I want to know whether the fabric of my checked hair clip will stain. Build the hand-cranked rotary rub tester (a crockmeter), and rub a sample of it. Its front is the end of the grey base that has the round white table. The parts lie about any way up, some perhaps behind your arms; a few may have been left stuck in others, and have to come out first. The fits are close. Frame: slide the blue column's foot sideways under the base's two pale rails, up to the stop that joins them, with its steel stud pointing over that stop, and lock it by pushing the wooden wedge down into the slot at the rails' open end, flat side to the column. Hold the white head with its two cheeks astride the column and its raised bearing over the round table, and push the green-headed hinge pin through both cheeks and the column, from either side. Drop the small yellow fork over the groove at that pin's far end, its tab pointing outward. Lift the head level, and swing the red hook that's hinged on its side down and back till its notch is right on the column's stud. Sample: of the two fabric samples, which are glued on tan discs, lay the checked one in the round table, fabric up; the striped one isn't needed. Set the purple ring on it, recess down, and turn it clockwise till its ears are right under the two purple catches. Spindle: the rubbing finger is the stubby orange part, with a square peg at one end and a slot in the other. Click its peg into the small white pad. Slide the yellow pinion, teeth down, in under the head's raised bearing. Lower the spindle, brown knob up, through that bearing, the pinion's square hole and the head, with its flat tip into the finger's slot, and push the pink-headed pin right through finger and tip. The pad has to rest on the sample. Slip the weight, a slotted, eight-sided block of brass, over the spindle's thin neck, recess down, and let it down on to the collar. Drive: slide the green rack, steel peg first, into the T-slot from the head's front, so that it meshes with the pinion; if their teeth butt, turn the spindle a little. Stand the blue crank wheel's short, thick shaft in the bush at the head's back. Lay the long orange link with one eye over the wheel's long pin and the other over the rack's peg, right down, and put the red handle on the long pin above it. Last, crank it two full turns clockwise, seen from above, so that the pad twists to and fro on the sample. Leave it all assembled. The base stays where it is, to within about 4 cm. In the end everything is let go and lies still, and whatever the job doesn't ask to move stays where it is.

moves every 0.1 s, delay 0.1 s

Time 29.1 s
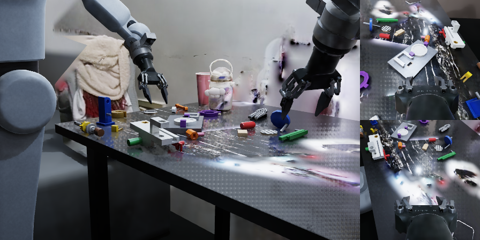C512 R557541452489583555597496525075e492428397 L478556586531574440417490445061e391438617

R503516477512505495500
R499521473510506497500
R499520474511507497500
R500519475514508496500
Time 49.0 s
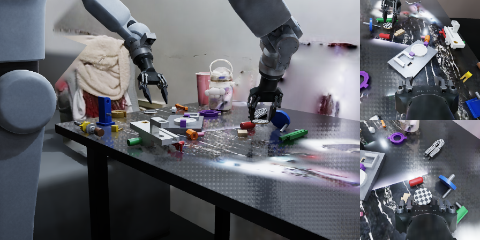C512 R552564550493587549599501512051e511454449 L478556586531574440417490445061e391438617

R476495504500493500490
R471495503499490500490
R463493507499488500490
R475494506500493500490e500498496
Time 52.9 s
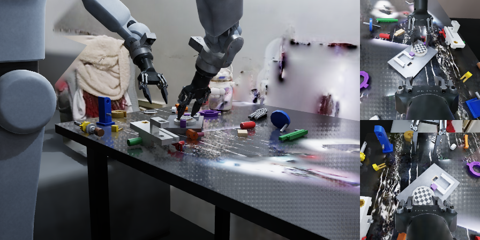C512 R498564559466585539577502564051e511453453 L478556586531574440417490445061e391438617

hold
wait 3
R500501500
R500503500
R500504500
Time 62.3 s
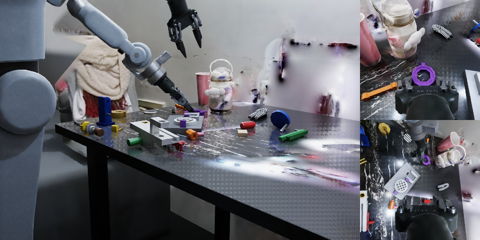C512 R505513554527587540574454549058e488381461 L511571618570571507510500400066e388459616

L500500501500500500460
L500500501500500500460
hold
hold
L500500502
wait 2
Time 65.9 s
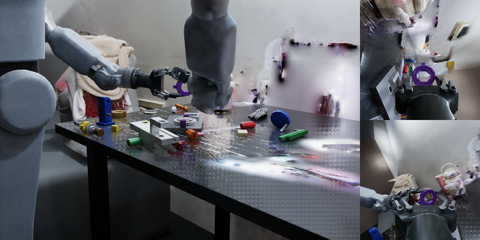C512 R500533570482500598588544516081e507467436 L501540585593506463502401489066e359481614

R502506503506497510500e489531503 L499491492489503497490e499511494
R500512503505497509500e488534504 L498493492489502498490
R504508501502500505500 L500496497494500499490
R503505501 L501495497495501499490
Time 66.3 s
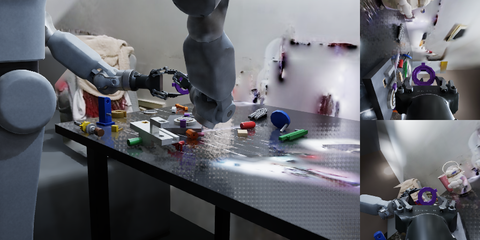C512 R500535571478491597582552523081e504475438 L501538582592500460500400501066e360484613

L500494495493502499490
L499494495493502499490
Re496507495 L499494495493501499490
Re496508495 L500494495493501498490
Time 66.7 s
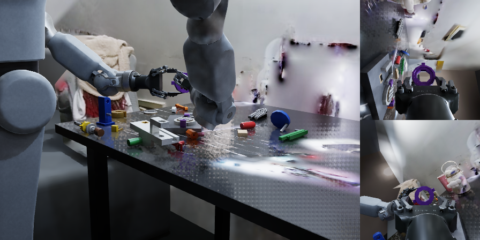C512 R500535572478491597582552523081e504476437 L500536580591495458499401511066e360485612

R502501498 L500496497496501499490
R501501499
L501498501
L501497501
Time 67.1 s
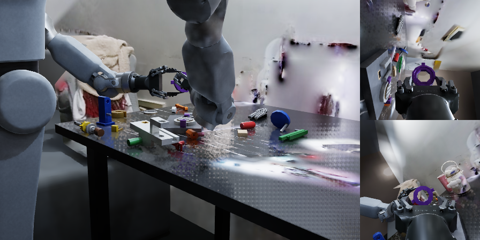C512 R501535572479491597582552523081e503478436 L500536579590493457499401514066e361486611

L501497501
L501497500
L501497500
L501497501
L501497501
L501497501
L501497501
L501497500
L501498500
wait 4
R498502507501499500500
R496504513501498501500
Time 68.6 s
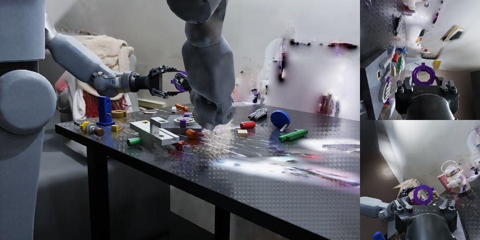C512 R501536572478491597582552523081e503478437 L500535579590493457499401514066e361486611

R495504514
R498502512
R499500510
R499499509e497507501
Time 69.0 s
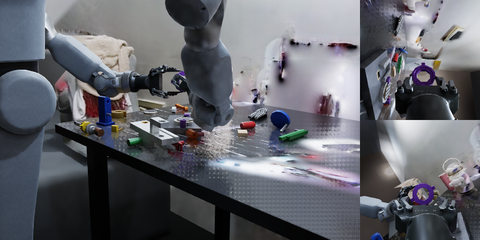C512 R499537577477491597581553524081e502480441 L500535579590492457498401514066e361486611

R499499508e496507500
R501499505
R499499506
R499499507
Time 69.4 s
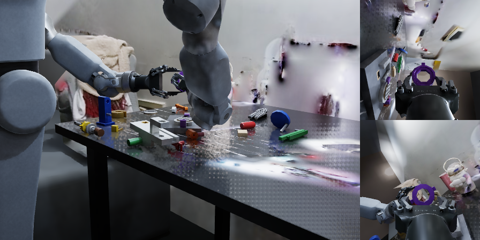C512 R499537579477490597581553524081e501482442 L500535579590492457498401514066e361486611

R498499507
R500499504500500500460
R501499502500500500460
R501498501500500500460
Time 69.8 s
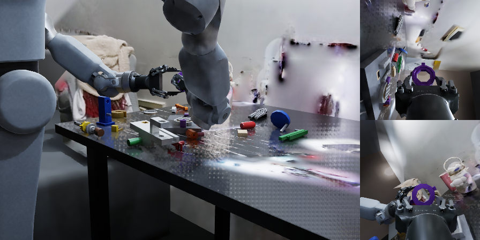C512 R498537581477491597581553524068e501482443 L500535579590492457498401514066e361486611

R500498501500500500460
R500498501500500500460
R500498501501500500460
R500498501
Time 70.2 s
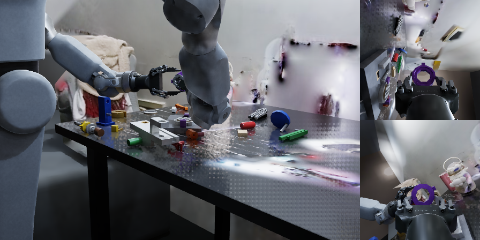C512 R498537581478491597581553524066e501482443 L500535579590492458498401514066e361486611

R500498501
R500498501
R500498501
R500498501
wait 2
L500500500500500500514
L500500500500500500513
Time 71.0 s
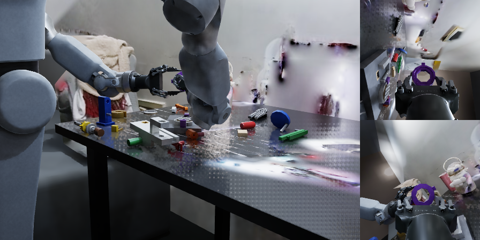C512 R498537581478490597581553524066e501483443 L500535579590492458498401514066e361486611

L500500500500500500511
hold
hold
hold
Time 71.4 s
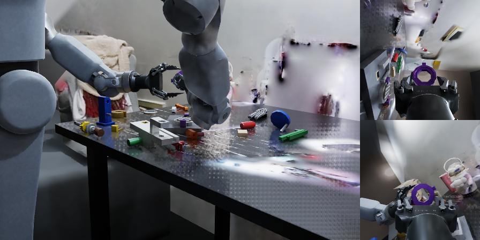C512 R498536581477490597581553524066e501483443 L500535579590492458498401514077e360486611

hold
L491501504
L485502507
L483504508
L490503502
L492502501
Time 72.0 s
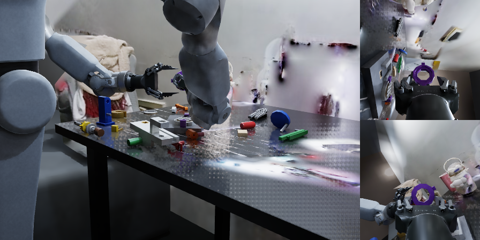C512 R498536581477490597581553524066e501483443 L496535582590492458498401514077e358484612

L491501501
L491503503
L492503502
L492502502
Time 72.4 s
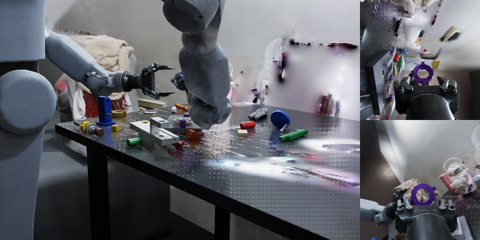C512 R498536581477490597581553524066e501483443 L493535583590492458498401514077e355484613

L491502502
L492502501e500494503
L495502500e503495503
hold
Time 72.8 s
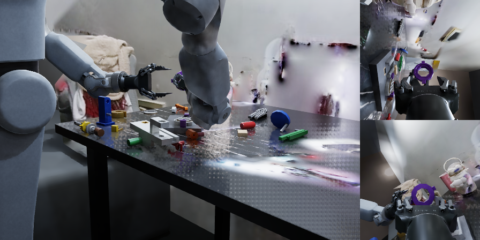C512 R498536581477490597581553524066e501482443 L490536584590492457498401514077e354482614

hold
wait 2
R500503497499493495490 L488502493501500505500
R500505494498487490490 L477504485503500509500
R506505495498487488490 L477502472504500512500
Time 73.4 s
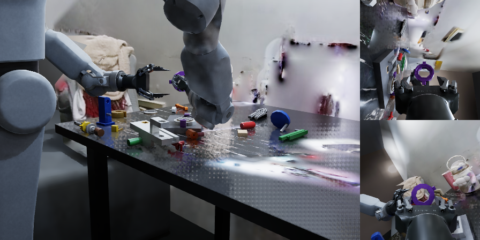C512 R497537580470492595581550530066e502482444 L487537583591498458503401512077e352479615

R505505496499487489490 L485499461504501513500
R503504498499492493490 L491494468501502508500
R504504498499493492490 L490495470502501509500e483493500
R500506494498489490490 L487502469504500513500e480492499
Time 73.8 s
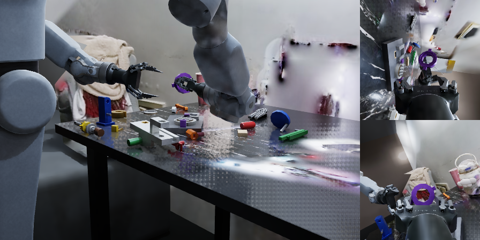C512 R497539578454499589581540542066e503479450 L481539572590515459520402507077e342472617

R503503497499492493490 L491494471502501508500
R504503498499492492490 L492495470502501508500
R501506495498489490490 L489501470504499512500
R504502499499492492490 L490497472502500508500
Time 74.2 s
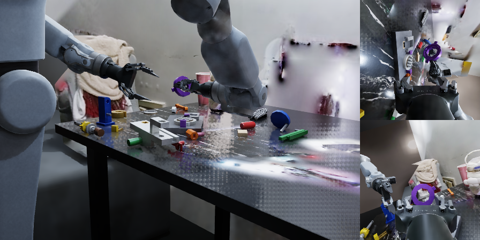C512 R497541575440508580578530555066e504477457 L476540561586535462538407501078e337469617

R504503498499492492490 L489497470502501509500
R500506495498489489490 L487502470505500513500e497504498
R503502498499493491490 L491495471503501508500e497507497
R503501498499492491490e500496511 L497493484
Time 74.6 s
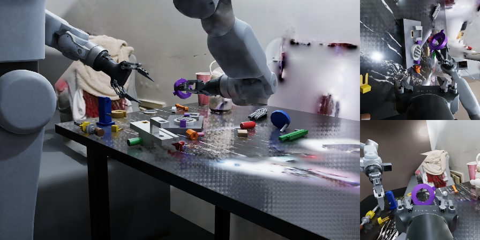C512 R498542574433517572574521563066e505474463 L472540550580548463550414497078e336468617

R500506493497488488490 L500499498
R503502498498488487490
R504503497498488486490
R503505495498488486490
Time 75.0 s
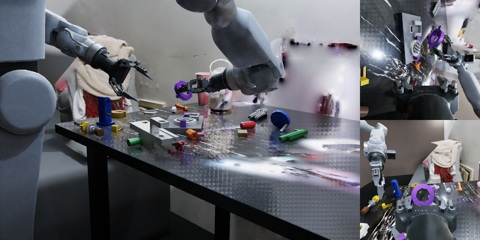C512 R498545570426533558565512575066e505470469 L471540549580548463550414497078e336470616

R502504495498488486490
R501504495497488486490 Le495506496
R501504495497488485490 Le495507496
R500504495497489485490
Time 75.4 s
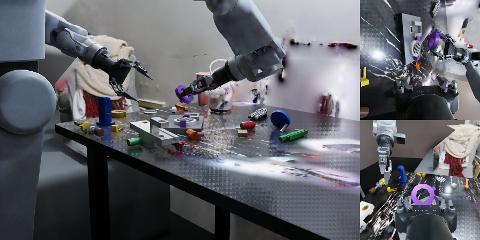C512 R499547568426549546554504584066e506464474 L471540549580548463550414496078e335470616

R499503495497489486490
R499503494496488486490
R499504495496488485490
R499503495497489485490
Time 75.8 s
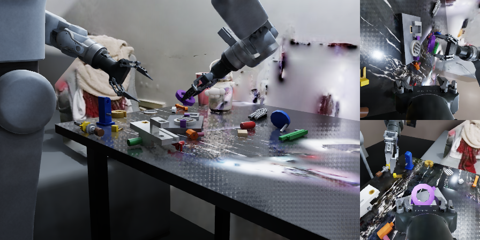C512 R500550565433569529539498592066e507453477 L472540549580548463550414496078e334471615

R498503494496489485490
R498504493496489485490 Le496506496
R497503495496489485490e499480505 Le495506496
R498504494495490485490e499482504
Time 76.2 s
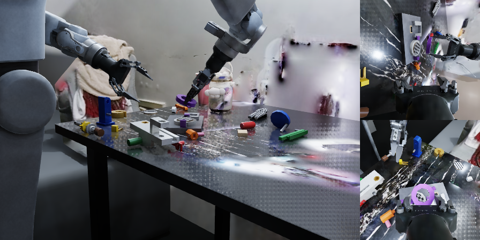C512 R501552561448584515524497597066e507443480 L471540549580548463550414496078e334472615

R497502496496491486490
R497503495496490485490
R498504494495490484490
R497507496497493490490
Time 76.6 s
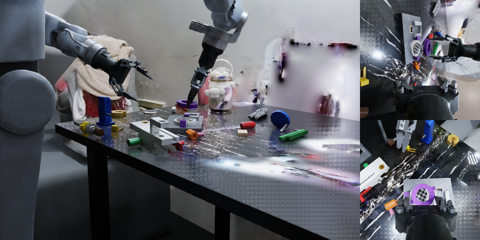C512 R501554560464593505513499599066e507437481 L472540549580548463550414496078e333473615

R496508498499496496490e499504502
R500510497e501510499
R498509499499500499490 Le496506496
R500509499499499498490 Le496506496
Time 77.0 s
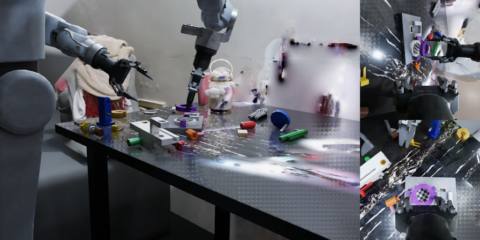C512 R501556559471596502508501600066e506436483 L472540549580548463550414496078e333473614

R499508500499499498490
R499509499499499498490
R499506500e501509498
R499503500e502508496
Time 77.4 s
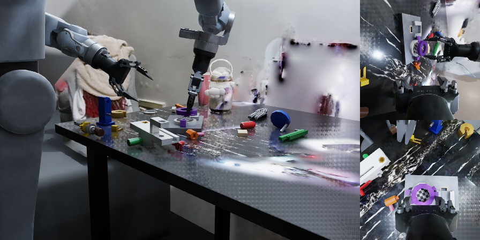C512 R501559558474597500506502600066e505437484 L472540549580548463550414496078e332474614

R498501501
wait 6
R498502499
R497505498
R497507498
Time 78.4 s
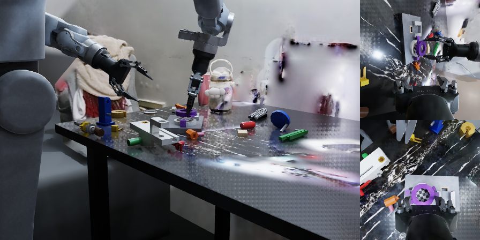C512 R501560559474597500506501600066e506439484 L472540549580548463550414496078e332474614

R498508499
R499505500
R500502500e501507497
Re501506497
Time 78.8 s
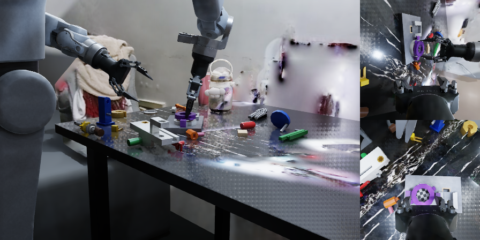C512 R500562558474597500506502600066e506441484 L472540549580548463550414496078e332474614

hold
hold
R499501501
R499501501
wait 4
R499502500
R499504500
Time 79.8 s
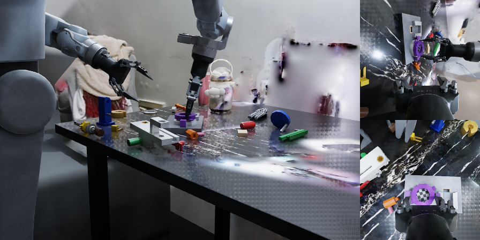C512 R500563558474596500506502600066e506442483 L472540549580548463550414496078e332474614

R500505500
R500505500
R500503499
R500500500
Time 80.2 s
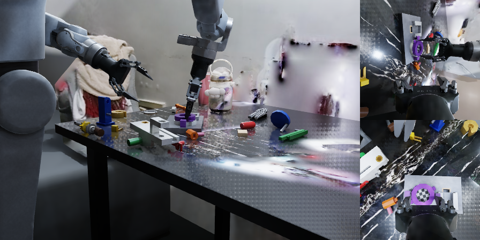C512 R500563558474596500506502600066e506443483 L472540549580548463550414496078e332474614

hold
R500499499
hold
hold
R501498499
R501498499
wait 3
R500501499
R500502499
R500503500
R500504500
R500504500
R500503499e501506498
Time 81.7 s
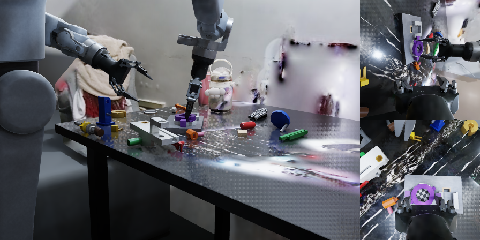C512 R500564558474596500507502600066e506443483 L472540549580548463550414496078e332474614

Re501505497
hold
hold
hold
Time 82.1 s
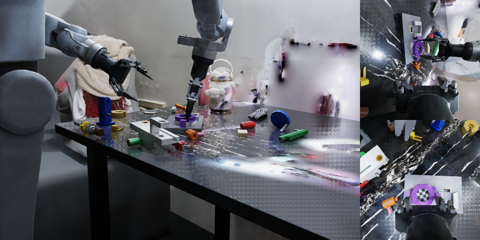C512 R500564558474596500506501600066e506444482 L472540549580548463550414496078e332474614

R500500500
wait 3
R500500500500506500490
R499500500500512500490
R499500499501515500490
R499500500501515500490
R499500500500515500490
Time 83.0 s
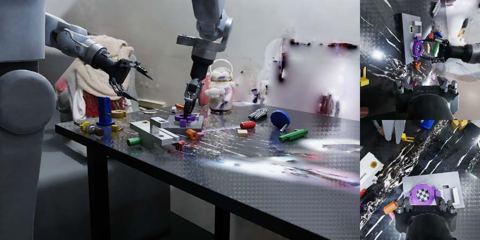C512 R500564558474597505524501597066e508444479 L472540549580548463550414496078e332474614

R499500500500514500490
R499500500500513500490e504506486
R499500500500512501490e504507487
R499500500501510501490
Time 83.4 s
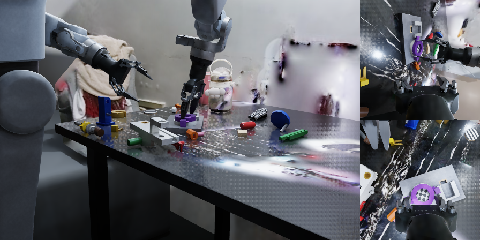C512 R500564558476597510545502589066e509445474 L472540549580548463550414496078e332474614

R499500500501509500490
R499500500500508500490
R499500500500507500490
R499500500501506500490
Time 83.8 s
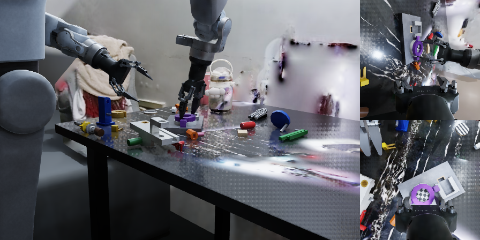C512 R500564558477597513555502584066e510446471 L472540549580548463550414496078e332474614

R499500500501506500490
R499500500500503500490
hold
hold
